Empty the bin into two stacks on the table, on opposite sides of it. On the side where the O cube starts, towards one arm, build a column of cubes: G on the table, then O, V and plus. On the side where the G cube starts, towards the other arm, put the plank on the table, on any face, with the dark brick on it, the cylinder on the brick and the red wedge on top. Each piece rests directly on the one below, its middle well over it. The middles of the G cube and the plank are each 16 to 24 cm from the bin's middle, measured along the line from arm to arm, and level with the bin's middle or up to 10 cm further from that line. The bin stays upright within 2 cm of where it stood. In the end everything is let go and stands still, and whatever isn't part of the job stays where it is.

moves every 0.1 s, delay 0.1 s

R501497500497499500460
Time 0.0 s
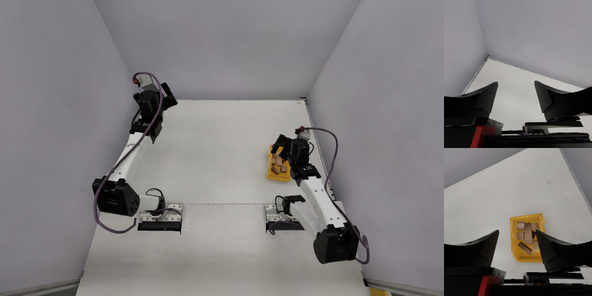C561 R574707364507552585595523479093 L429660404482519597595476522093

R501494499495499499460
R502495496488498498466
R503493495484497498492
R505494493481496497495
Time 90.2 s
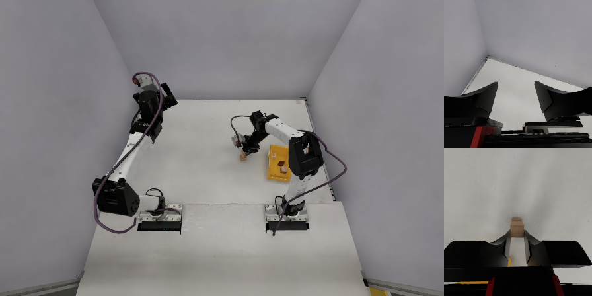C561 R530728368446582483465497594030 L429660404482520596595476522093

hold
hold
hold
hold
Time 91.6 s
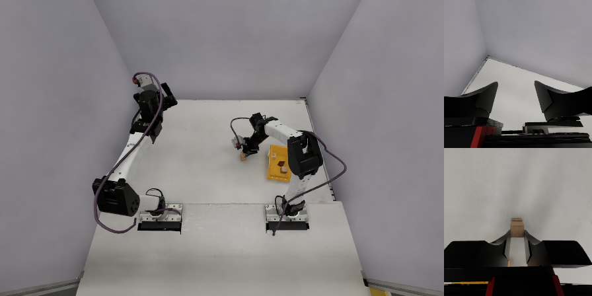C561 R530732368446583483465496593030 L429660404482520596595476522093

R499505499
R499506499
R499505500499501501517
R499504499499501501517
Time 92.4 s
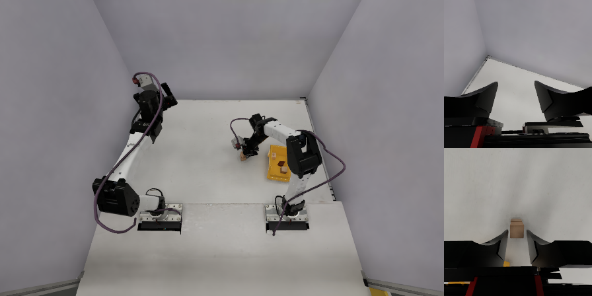C561 R530734369446583483465496593046 L429660404482520596595476522093

hold
R503480503501501501500
R508461508504501502500
R517447508504502500500
R524435509506503498500
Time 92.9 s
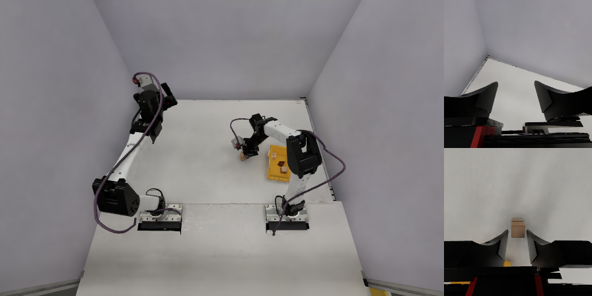C561 R530732368446583482465497594046 L429660404482520596595476522093

R535444498506506494500
R542460485504507489500
R544477476501508486500
R547485474500510483500
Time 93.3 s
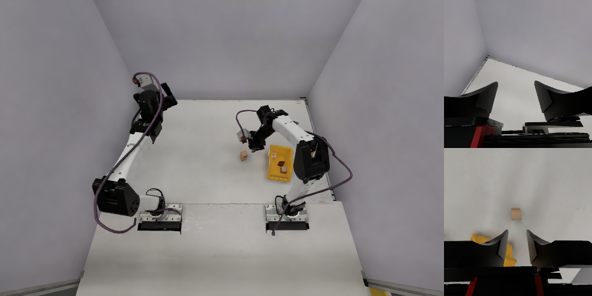C561 R537718369448585490470493595046 L429660404482520596595476522093

R551487475501513482500
R545487481502512484500
R546484482504513483500
R547483482504513482500
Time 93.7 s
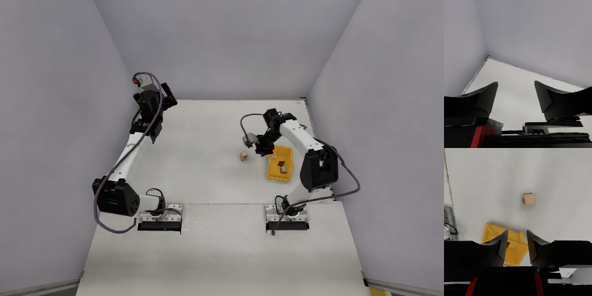C561 R549716362459591493477497597046 L429660404482520596595476522093

R542487483503512484500
R546485481503513483500
R548485480503513482500
R543487482503512484500
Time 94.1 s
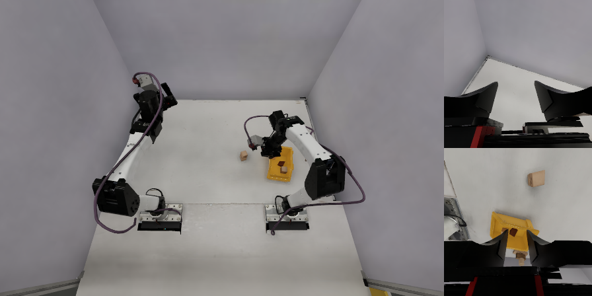C561 R559713358471596499486497599046 L429660404482520596595476522093

R545485480504513483500
R547485479504513482500
R544486481503512484500
R546490483504513482500
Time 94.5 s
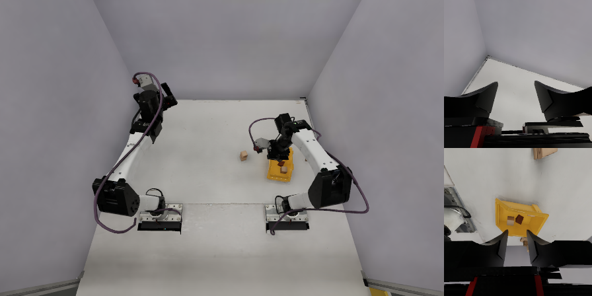C561 R569710353484599504496495600046 L429660404482520596595476522093

R546495485506514481500
R538498488505512484500
R527505495504509487500
R516509503504506490500
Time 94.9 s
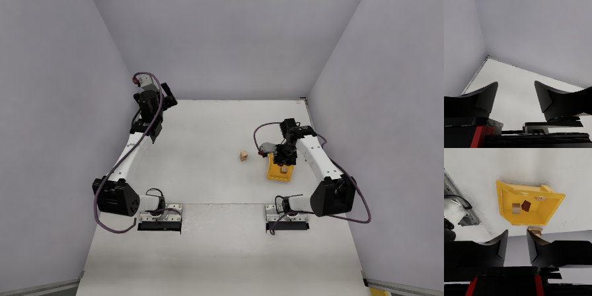C561 R579710348498600506505494600046 L429660404482520596595476522093

R510515504502505492500
R508515504502504493500
R506512506502503494500
R505508506502502494500
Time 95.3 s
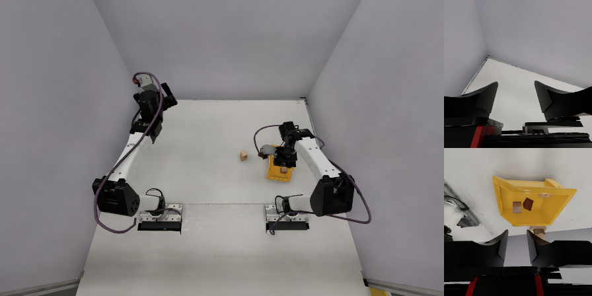C561 R581716347503600506509494599046 L429660404482520596595476522093

R504506506503502495500
R505506505503501496500
R505506504503501496500
R504505503502501497500
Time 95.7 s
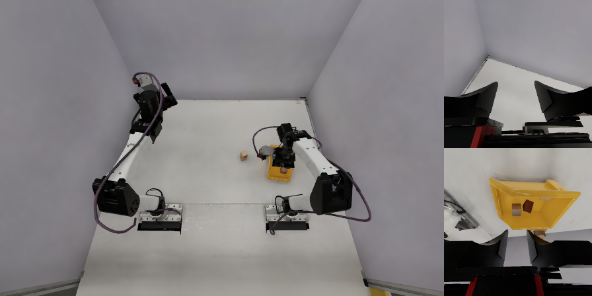C561 R581719347504600506510494599046 L429660404482520596595476522093

R503504504502501498500
R502502504
R503501503
R504499503502501497500
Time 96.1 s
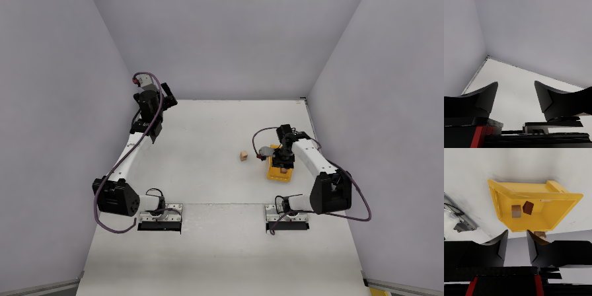C561 R581720348504600506510493599046 L429660404482520596595476522093

R504498502502501497500
R504498501501501497500
R504498501501501497500
R503498501
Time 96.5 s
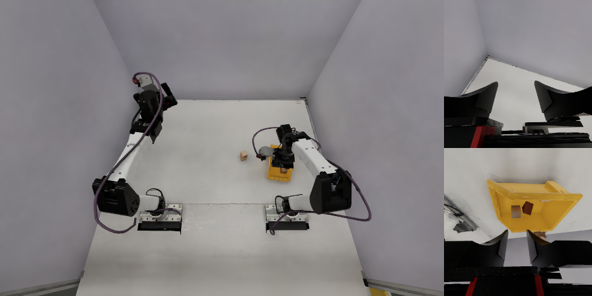C561 R581721348504600507510493599046 L429660404482520596595476522093

R503498501
R502499501
hold
hold
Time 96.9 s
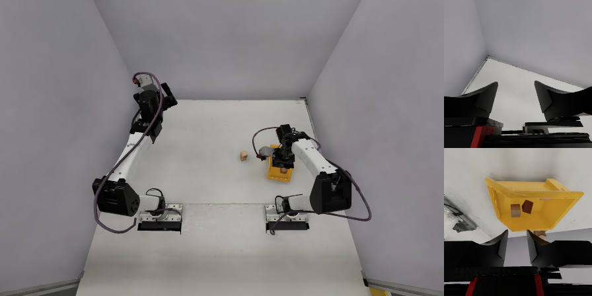C561 R582720348506600507510493599046 L429660404482520596595476522093

hold
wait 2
R505510501
R510521501500500499500
R512531501
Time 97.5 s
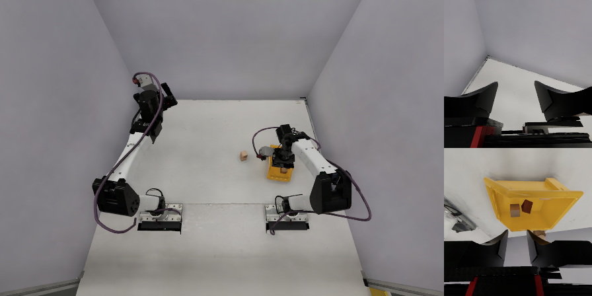C561 R582721348506600507511492599046 L429660404482520596595476522093

R512533502
R510524506
R506519508503498501500
R503516508503498501500
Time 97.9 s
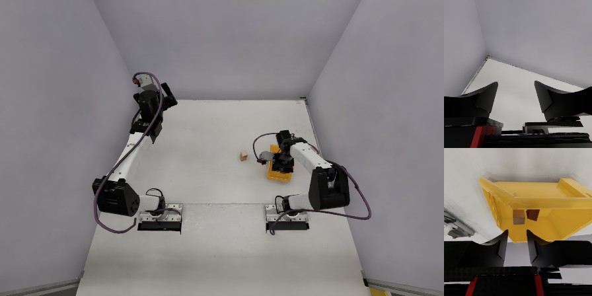C561 R584731347507600505512494599046 L429660404482520596595476522093

R503513506502498501500
R502509504
R502504504
R502502503
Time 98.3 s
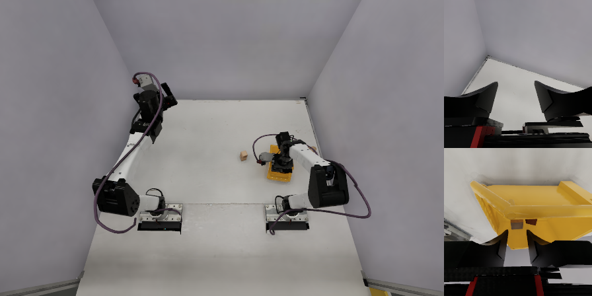C561 R584734348507600507511492599046 L429660404482520596595476522093

R502502501
R503502500
R502502499
R502501499
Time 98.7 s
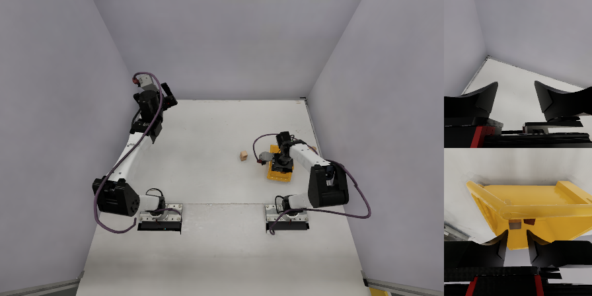C561 R585734349507599508510491599046 L429660404482520596595476522093

hold
R500504499
R501507499
R500510499
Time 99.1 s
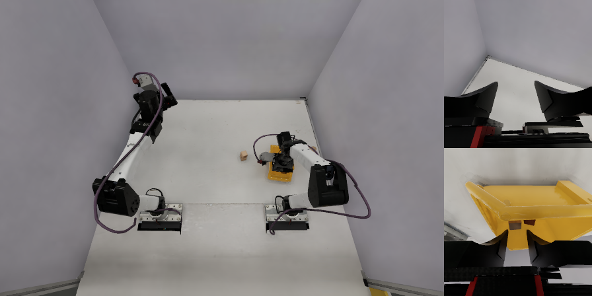C561 R585735349507599508509492599046 L429660404482520596595476522093

R500510500
R499507502
R499506503
R498506503
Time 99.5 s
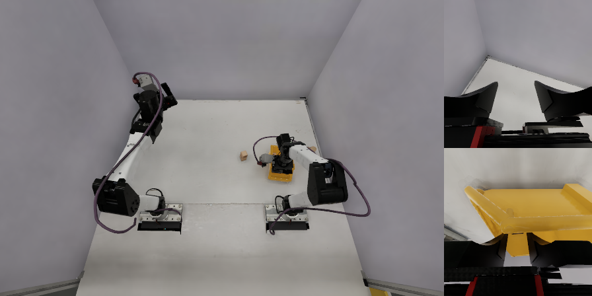C561 R586738348507600506509493599046 L429660404482520596595476522093

R498506502
R498504502
R498501503
R498499503
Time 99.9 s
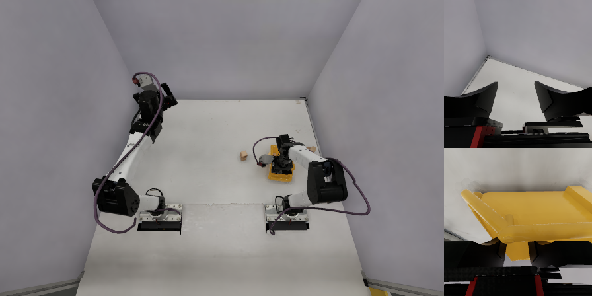C561 R586740348507600506509493599046 L429660404482520596595476522093

R498499502
R498499502
R498499502
R498499501
R499499501
hold
R499499501501500501472
R499499501501500501472
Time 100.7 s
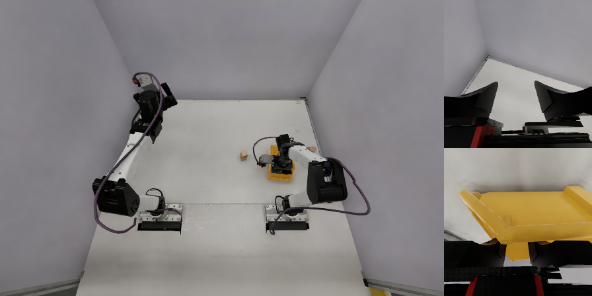C561 R586740348507600507509492599043 L429660404482520596595476522093

R499499501501500501480
R499499500501500501489
R499499500501500500489
R499499500500500500489
R496483502503500500490
R493468503505500500490
R492452500505500500490
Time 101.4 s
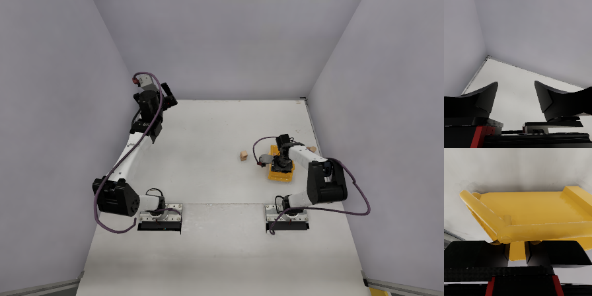C561 R585739348507599508510492599031 L429660404482520596595476522093

R492443499504500500490
R496438494
R499437487497501499490
R492443487493499498490
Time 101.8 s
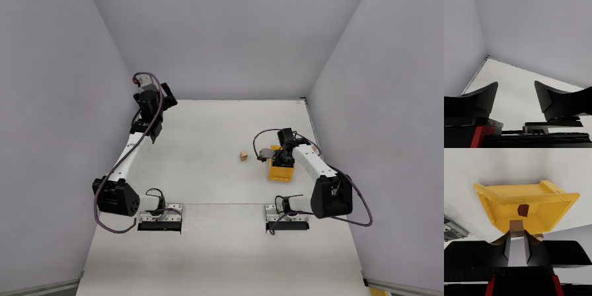C561 R583722350505599516509483598031 L429660404482520596595476522093

R484448490490497497490
R473468497491494497490
R468485503492494497490
R466498508495494497490
